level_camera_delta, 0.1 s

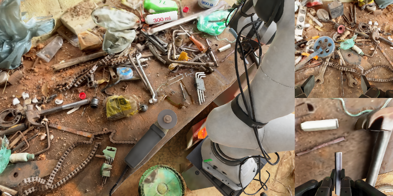R 469 931 637, -1 100 0, 92 1 39, 14. L -462 573 -54, -31 89 34, 70 -2 71, 89. Camera 970, 0 91 41, 100 0 0

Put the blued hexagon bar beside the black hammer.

R506521506500500500486 L500500500500500500501
